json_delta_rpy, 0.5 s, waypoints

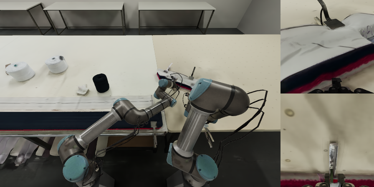R 609 -497 57, 64 -33 -69, 46 89 0, 17. L 777 -399 23, 45 -66 -60, -83 -56 0, 0. Camera -123 8 940, 66 -1 -75, -1 -100 0

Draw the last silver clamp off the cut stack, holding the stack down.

{"right": {"position": {"x": -10.3, "y": 4.9, "z": -21.0}, "rotation": {"roll": -5.4, "pitch": -10.2, "yaw": 0.5}, "grip": 0.00}, "left": {"position": {"x": -0.3, "y": 0.3, "z": -1.4}, "rotation": {"roll": 0.2, "pitch": -0.1, "yaw": 0.0}}}
